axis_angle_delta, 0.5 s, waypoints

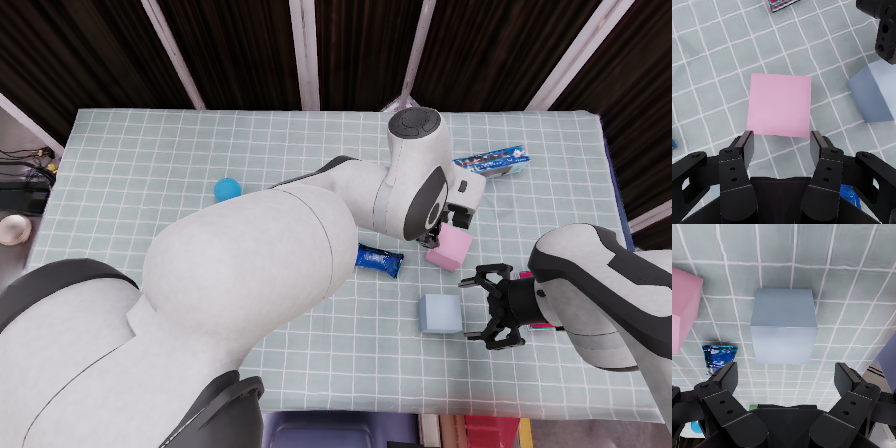R 364 -257 121, -5 57 -82, -100 -8 0, 85. L 523 -206 117, -9 -34 -94, -95 32 -2, 50. Camera 236 -17 842, 36 3 -93, 9 -100 1

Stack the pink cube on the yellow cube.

right position: 0.0 0.0 0.0; rotation: -0.37 -0.48 0.79 0.1; gripper: 8.5
left position: 0.4 -1.2 -1.3; rotation: 0.24 0.27 -0.93 4.6; gripper: 8.5
